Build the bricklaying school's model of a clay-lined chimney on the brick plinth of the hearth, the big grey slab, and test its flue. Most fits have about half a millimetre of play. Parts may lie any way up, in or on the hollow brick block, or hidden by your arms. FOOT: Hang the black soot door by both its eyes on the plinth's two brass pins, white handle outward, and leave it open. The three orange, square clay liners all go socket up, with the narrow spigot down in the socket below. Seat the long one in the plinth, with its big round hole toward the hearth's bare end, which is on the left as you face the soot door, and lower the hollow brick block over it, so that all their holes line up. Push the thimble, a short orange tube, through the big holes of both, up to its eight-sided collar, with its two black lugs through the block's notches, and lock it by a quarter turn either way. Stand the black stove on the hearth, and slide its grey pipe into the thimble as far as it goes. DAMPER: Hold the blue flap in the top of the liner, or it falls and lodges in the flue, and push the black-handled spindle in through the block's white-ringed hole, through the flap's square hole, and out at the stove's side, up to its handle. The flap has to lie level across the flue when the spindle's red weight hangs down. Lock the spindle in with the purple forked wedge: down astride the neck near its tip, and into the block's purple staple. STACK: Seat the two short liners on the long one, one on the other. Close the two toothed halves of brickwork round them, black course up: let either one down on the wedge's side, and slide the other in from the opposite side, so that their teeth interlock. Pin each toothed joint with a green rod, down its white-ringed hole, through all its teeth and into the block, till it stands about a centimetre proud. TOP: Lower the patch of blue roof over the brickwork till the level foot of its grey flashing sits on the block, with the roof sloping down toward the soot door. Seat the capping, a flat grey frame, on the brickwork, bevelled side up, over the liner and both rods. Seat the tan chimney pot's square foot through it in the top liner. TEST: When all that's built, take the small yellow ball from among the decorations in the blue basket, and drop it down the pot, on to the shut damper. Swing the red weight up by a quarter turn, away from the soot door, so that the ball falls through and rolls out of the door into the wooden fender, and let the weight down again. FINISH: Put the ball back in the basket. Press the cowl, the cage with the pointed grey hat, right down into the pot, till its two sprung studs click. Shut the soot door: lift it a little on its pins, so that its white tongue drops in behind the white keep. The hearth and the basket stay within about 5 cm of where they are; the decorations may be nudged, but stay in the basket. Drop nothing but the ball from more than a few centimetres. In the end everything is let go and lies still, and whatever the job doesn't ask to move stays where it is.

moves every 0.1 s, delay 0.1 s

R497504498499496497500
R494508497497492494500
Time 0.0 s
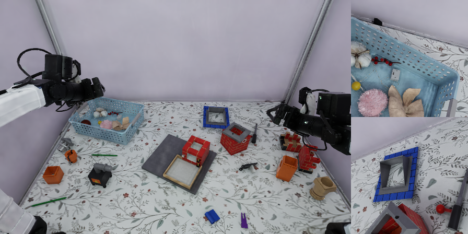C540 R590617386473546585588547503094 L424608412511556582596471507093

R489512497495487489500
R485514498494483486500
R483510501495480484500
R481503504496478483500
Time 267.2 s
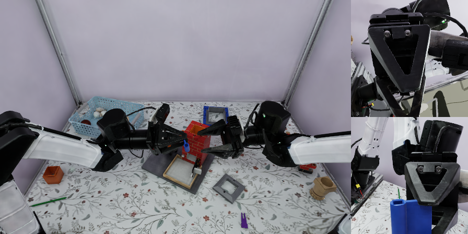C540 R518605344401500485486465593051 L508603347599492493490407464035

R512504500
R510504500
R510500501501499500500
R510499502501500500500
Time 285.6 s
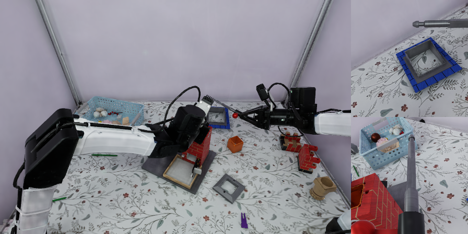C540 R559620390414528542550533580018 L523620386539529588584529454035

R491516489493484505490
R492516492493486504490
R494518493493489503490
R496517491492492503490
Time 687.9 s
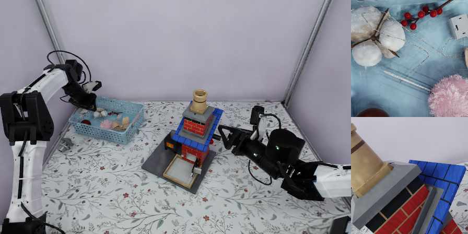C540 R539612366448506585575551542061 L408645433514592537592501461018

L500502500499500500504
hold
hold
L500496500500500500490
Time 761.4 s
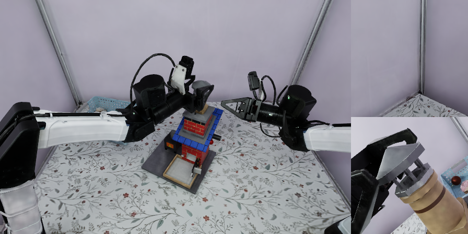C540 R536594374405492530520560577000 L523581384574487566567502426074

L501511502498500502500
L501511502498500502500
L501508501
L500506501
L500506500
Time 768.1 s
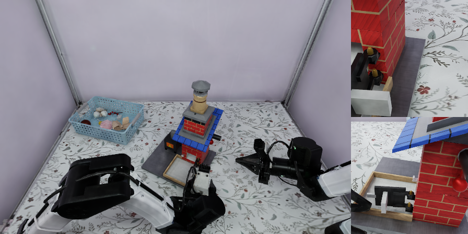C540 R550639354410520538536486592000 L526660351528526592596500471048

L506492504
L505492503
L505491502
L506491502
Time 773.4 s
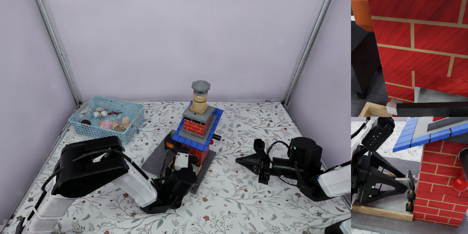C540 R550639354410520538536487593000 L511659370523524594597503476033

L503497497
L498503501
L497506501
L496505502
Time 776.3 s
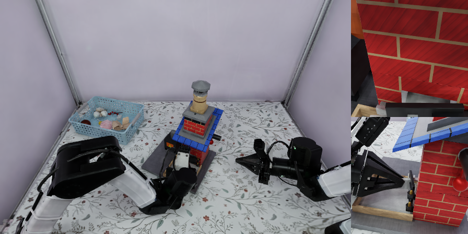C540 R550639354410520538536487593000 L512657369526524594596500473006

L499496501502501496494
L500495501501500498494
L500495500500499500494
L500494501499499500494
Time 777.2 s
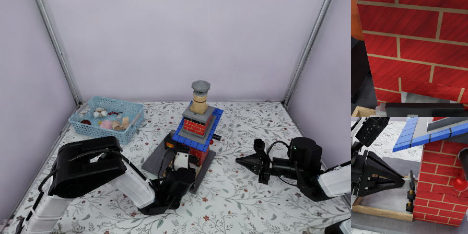C540 R550639354410520538536487593000 L512657369528523593596500471006

L500494501
L500495501
L500495501
L500495501
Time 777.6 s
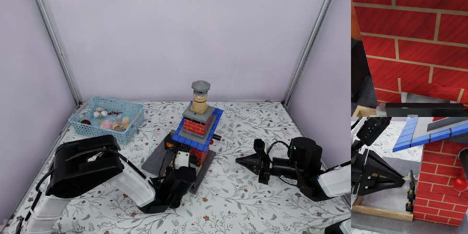C540 R550639354410520538536487593000 L512657369527525593596501472006

L500496501
L500496501
L500496501
L500496500
L500496501
L500496500
L500496500
L500496500
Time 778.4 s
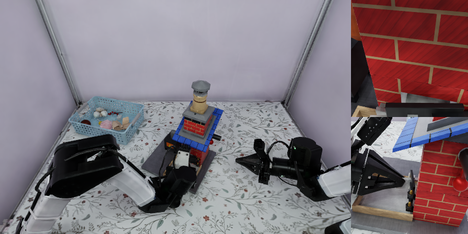C540 R550639354410520538536487593000 L512657369527525593596501472006

L499497500
L499498500
L499498501
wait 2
L499499500502499497494
L499498500503499496494
L499498500502500497494
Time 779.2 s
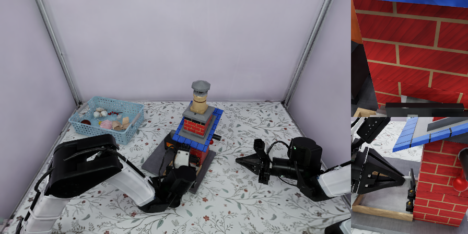C540 R550639354410520538536487593000 L512656369527524593596500472006

L500499500501500500494
hold
L500502500498500504494
L500503500498500504494
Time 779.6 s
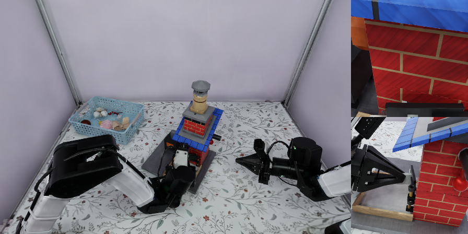C540 R550639354410520538536487593000 L512654369528522594596497472006

L500503500498500504494
L501504500499500504494
L501505500499500504494
L501504500499501503494
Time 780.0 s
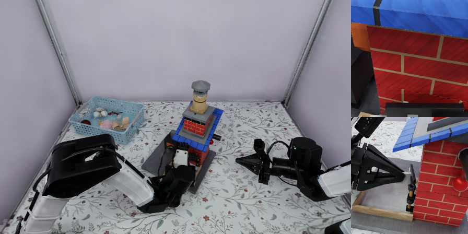C540 R550639354410520538536487593000 L512654369527523594596498473006

L502503500
L501502500
L501502500
L501502500
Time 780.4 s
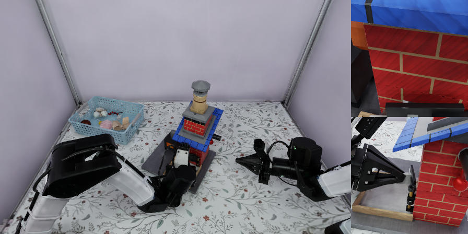C540 R550639354410520538536487593000 L512654369527523593596500473006

L501502500
L501502500
L501502500
hold
hold
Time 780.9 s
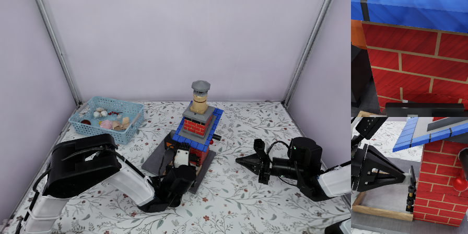C540 R550639354410520538536487593000 L512655369527524593596500472006

hold
hold
hold
hold
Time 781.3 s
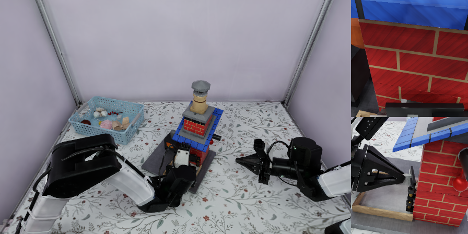C540 R550639354410520538536487593000 L512655369527524593596500472006

L500502501
L500503500
L500504500
L500504500
L500504500
L500504500
L500504500
L500504500
L500504500
L500504500
L500503500
L500503500
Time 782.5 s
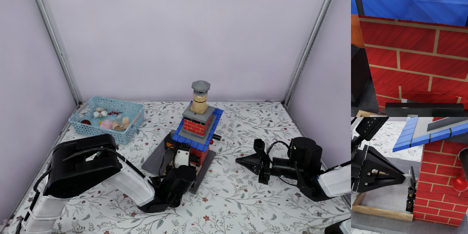C540 R550639354410520538536487593000 L512655369527524593596500472006

L500503500
L500503500
L500503500
L500503500
L500503500
L500503500
L500503500
L503501500500503500494
L506499500500505499494
L506500501500507499494
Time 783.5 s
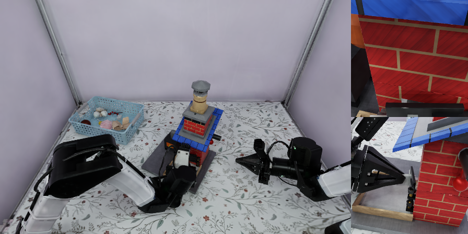C540 R550639354410520538536487593000 L512655369527523593596501472006

L506500502500509498494
L506500502500511497494
L506500503500512497494
L506501503500513498494
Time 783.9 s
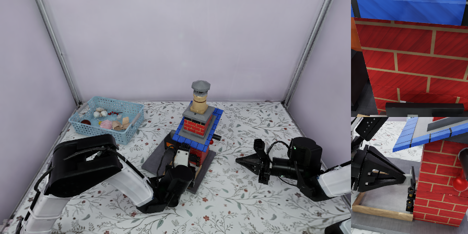C540 R550639354410520538536487593000 L512655369531522592595501468006

L506501503499513499494
L506501502499513499494
L506501502499513499494
L505502503499512500494
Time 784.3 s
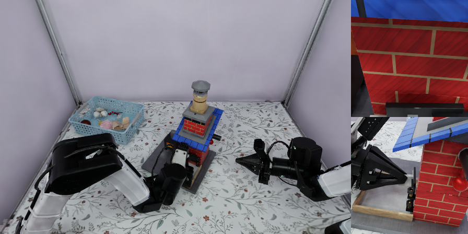C540 R550639354410520538536487593000 L512655370538521590592501461006

L503503504498511500494
L501504504498509501494
L500504504498507501494
L500504504498505502494
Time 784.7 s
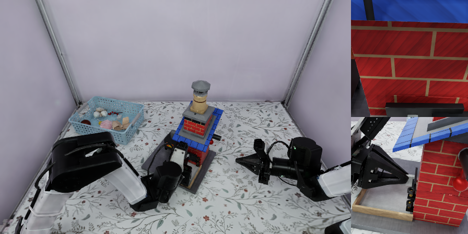C540 R550639354410520538536487593000 L512655371544521587589500455006

L500504503498504502494
L500504503498503502494
L499505503498503501494
L500506503498502501494
L500508502498502502494
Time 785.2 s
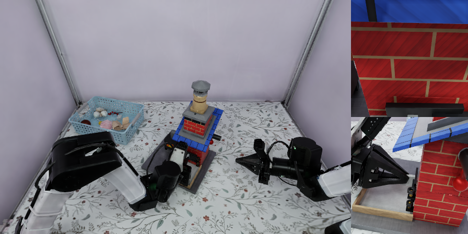C540 R550639354410520538536487593000 L512655371545520587589500454006

L500509502498502502494
L500510502498502502494
L500509502498502502494
L500509502498502502494
L500509502498502502494
L500509502498502502494
L500509502498502502494
L500509502498502502494
L500510502497502502494
L500509502497502502494
L500509502498502502494
L500509502498502502494
L500509502497502502494
L500509502497502502494
L500510502497502502494
L500505502496502503494
L500501502495503504494
L499503502495503505494
L499506501495503506494
L499505500496502504494
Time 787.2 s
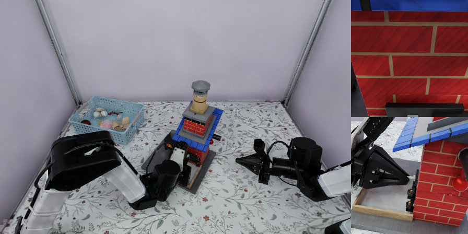C540 R550639354410520538536487593000 L512657371547523585588501452006

L498504499497500503494
L498505500498500502494
L498506500
L498506500499500502494
L498506500
L498505500
L498505500500500501494
L498505500
L498505500
L498505500
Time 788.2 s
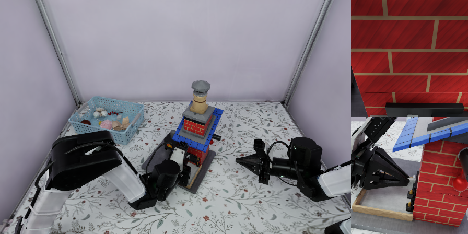C540 R550639354410520538536487593000 L512657371547523585587500451006

L498505500
L498505500
L498505500
L498505500
L498505500
L498505500
L498505500
L498505500
L498505500
L498505500
R501502498497499499514 L499503500499500501524
R502504496495499499508 L500502500500500501524
R503500496495498499521 L500501500500500501520
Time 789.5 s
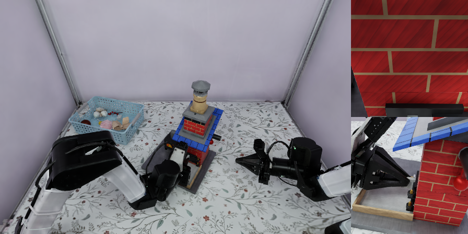C540 R550640354410521537535488593006 L512657371547523585587500451019

R505492497497498499512
R506485499499498500528 L497497497500499499500
R505481500501498500518 L494495494500498499500
R504481501501498500529 L491492484500499499500
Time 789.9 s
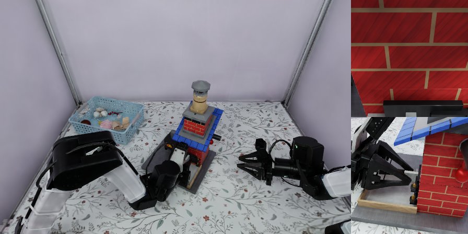C540 R552639353410523537536491593033 L512658371548523585587500451029

R504483500501498500518 L487491475500500499500
R505481501502499501527 L483484469500504499510
R505479502503499501517 L484473468501507497510
R504480503504499501517 L478468474501508496524
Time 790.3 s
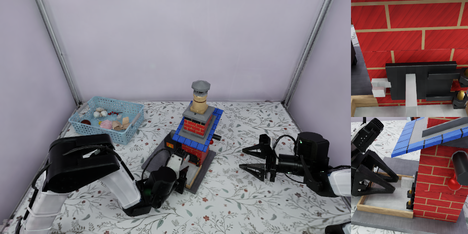C540 R554634353410522537536490593067 L508660364549526583586503448035

R503481504504499501507 L477470479500509496518
R501486503503499501505 L481477484500507498511
R501489502 L482481488500506498517
R500490501 L484484491501505499517
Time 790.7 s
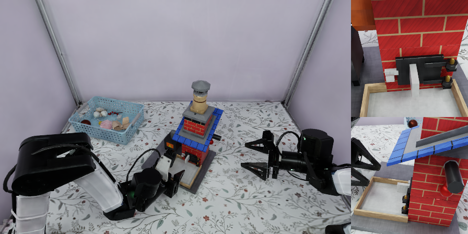C540 R555631354410521538537489592079 L502653358555525579582501443059

R500490501 L482487492500504500510
R500490502503499500500 L485486493501503499500
R499490502503499500500 L487486494
R500492502 L490490495
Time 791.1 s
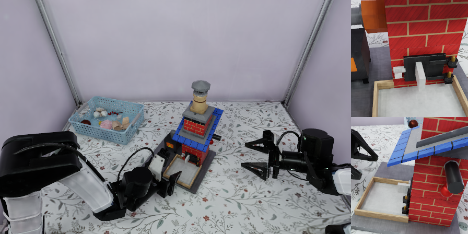C540 R555631354410521538536488592079 L498651356558525578580501440072

R500495500 L490492496500501500507
L490490497501501499507
L487490497501500499505
L487491497
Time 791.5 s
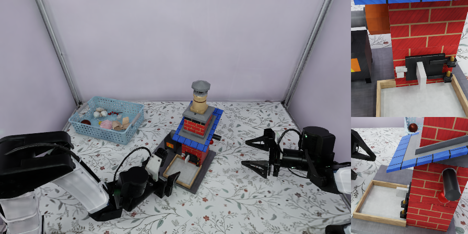C540 R555629354410520538536487592079 L496649356559525577580501439079

L490491497
L493492498
L494494498
L495495498
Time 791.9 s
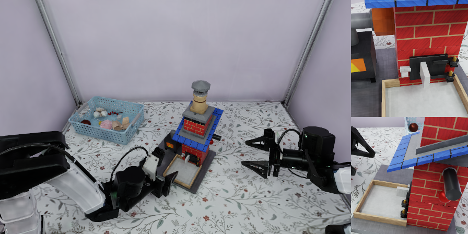C540 R555629354410520538536487593079 L494648355559524577580500439079

L495495498
L495495498
L496496499
L497498499
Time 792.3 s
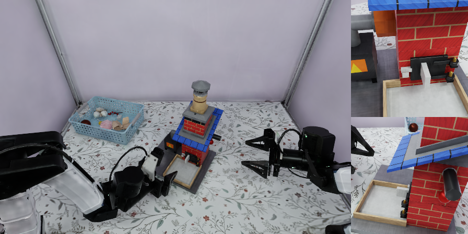C540 R555629354410520538536487593079 L494647355559524577580500439079

L498501500
L498502500
hold
hold
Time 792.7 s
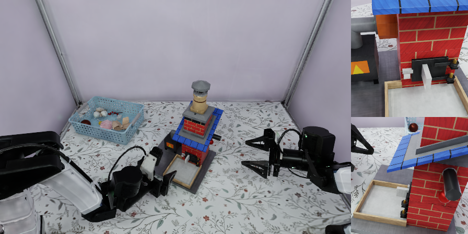C540 R555629354410520538536487593079 L493647355559523577580500440079

hold
hold
hold
hold
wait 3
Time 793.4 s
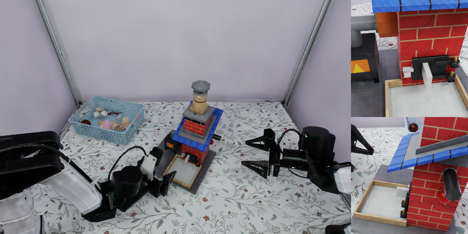C540 R555629354410520538536487593079 L493647355559524577580501439079

hold
hold
hold
hold
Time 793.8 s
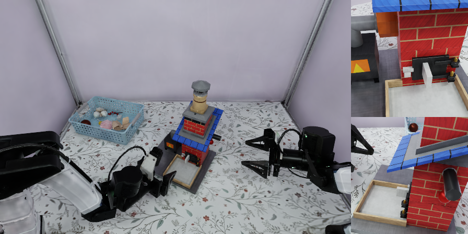C540 R555629354410520538536487593079 L493647355559524577580501439079

hold
hold
hold
hold
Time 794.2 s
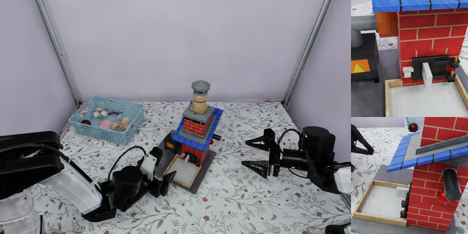C540 R555629354410520538536487593079 L493647355559524577580501439079

done
